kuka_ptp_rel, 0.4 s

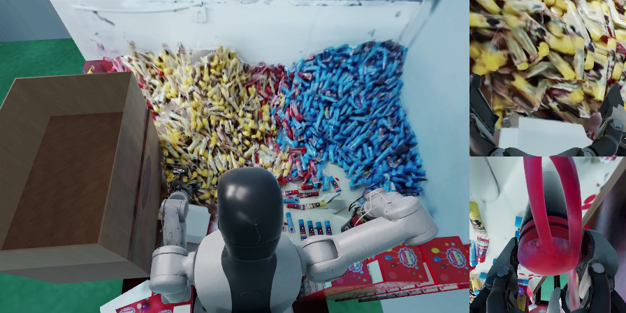R joints 85 -43 -138 -106 94 22 23, 202 -558 157, -1 1 -100, -96 -28 1, 65. L joints 89 -85 -93 -127 78 -6 -65, 454 235 217, 80 -13 -59, -15 -99 1, 121. Camera -146 34 1410, 52 -2 -85, -7 -100 -1

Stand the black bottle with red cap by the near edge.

R: PTP_REL {A1 -0.58, A2 0.94, A3 0.17, A4 0.24, A5 -0.34, A6 -0.38, A7 -0.72}
R: GRIP(40.2)
